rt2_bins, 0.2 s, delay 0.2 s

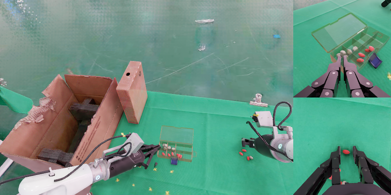R 638 -212 13, 53 9 -84, 17 -98 0, 27. L 533 141 40, 64 -57 -52, -66 -75 0, 4. Camera 227 28 725, 62 24 -75, 22 -97 -12

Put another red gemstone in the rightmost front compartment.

0 128 128 128 127 129 127 255 128 128 128 128 128 128 246
